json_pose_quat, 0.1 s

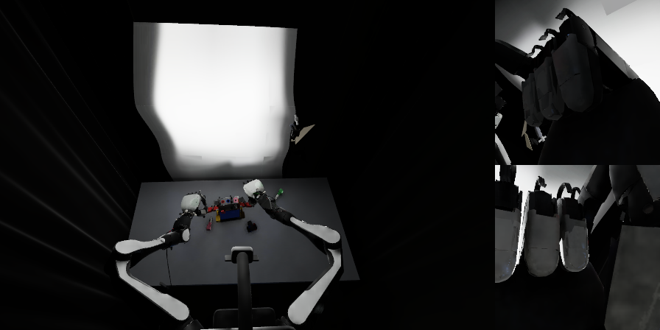R 562 -60 124, 6 44 -90, -94 -29 -20, 0, tips 32 86 71, 32 61 75, 25 75 10, 40 75 -2, 55 74 -17. L 524 173 115, 31 -85 -42, 94 19 29, 0, tips 35 -85 65, 34 -58 66, 16 -73 11, 30 -72 -4, 44 -72 -18. Camera -43 -9 1192, 62 -3 -79, -2 -100 3
{"right": {"position": [0.562, -0.060, 0.124], "rotation": [0.200, -0.795, 0.563, 0.107], "gripper": 0.000, "thumb": [0.032, 0.086, 0.071], "index": [0.032, 0.061, 0.075], "middle": [0.025, 0.075, 0.010], "ring": [0.040, 0.075, -0.002], "little": [0.055, 0.074, -0.017]}, "left": {"position": [0.524, 0.173, 0.115], "rotation": [0.483, 0.591, 0.603, -0.233], "gripper": 0.000, "thumb": [0.035, -0.085, 0.065], "index": [0.034, -0.058, 0.066], "middle": [0.016, -0.073, 0.011], "ring": [0.030, -0.072, -0.004], "little": [0.044, -0.072, -0.018]}}

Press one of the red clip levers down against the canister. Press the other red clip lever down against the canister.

{"right": {"position": [0.560, -0.062, 0.114], "rotation": [0.193, -0.789, 0.573, 0.113]}, "left": {"position": [0.524, 0.172, 0.115], "rotation": [0.483, 0.591, 0.603, -0.232]}}
